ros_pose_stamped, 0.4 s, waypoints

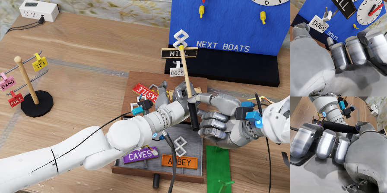R 505 -29 253, 26 96 -8, 6 6 100, 12, tips -39 -149 230, -39 -171 232, -15 -140 134, 6 -140 130, 26 -146 123. L 657 20 134, 97 25 0, 25 -97 0, 51, tips -46 141 226, -46 204 228, -16 156 126, 5 157 121, 24 162 112. Camera 36 -18 883, 59 12 -80, 20 -98 0
right_pose: {position: {x: 0.5053, y: -0.0293, z: 0.2529}, orientation: {x: 0.112, y: 0.726, z: 0.675, w: 0.075}}
right_gripper: {position: 0.0125}
right_thumb: {thumb_x: -0.0389, thumb_y: -0.1489, thumb_z: 0.2304}
right_index: {index_x: -0.0388, index_y: -0.1707, index_z: 0.2316}
right_middle: {middle_x: -0.0149, middle_y: -0.1400, middle_z: 0.1339}
right_ring: {ring_x: 0.0060, ring_y: -0.1403, ring_z: 0.1301}
right_little: {little_x: 0.0256, little_y: -0.1455, little_z: 0.1226}
left_pose: {position: {x: 0.6572, y: 0.0197, z: 0.1345}, orientation: {x: -0.702, y: -0.091, z: -0.700, w: 0.090}}
left_gripper: {position: 0.0511}
left_thumb: {thumb_x: -0.0464, thumb_y: 0.1407, thumb_z: 0.2264}
left_index: {index_x: -0.0463, index_y: 0.2037, index_z: 0.2276}
left_middle: {middle_x: -0.0160, middle_y: 0.1560, middle_z: 0.1261}
left_ring: {ring_x: 0.0049, ring_y: 0.1567, ring_z: 0.1213}
left_little: {little_x: 0.0239, little_y: 0.1621, little_z: 0.1121}

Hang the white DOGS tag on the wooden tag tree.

right_pose: {position: {x: 0.5056, y: -0.0300, z: 0.2529}, orientation: {x: 0.112, y: 0.727, z: 0.674, w: 0.076}}
right_gripper: {position: 0.0000}
right_thumb: {thumb_x: -0.0391, thumb_y: -0.1483, thumb_z: 0.2307}
right_index: {index_x: -0.0387, index_y: -0.1705, index_z: 0.2316}
right_ring: {ring_x: 0.0060, ring_y: -0.1402, ring_z: 0.1302}
left_pose: {position: {x: 0.6614, y: 0.0081, z: 0.1341}, orientation: {x: -0.701, y: -0.092, z: -0.702, w: 0.090}}
left_gripper: {position: 0.0534}
left_thumb: {thumb_x: -0.0462, thumb_y: 0.1412, thumb_z: 0.2264}
left_index: {index_x: -0.0460, index_y: 0.2029, index_z: 0.2275}
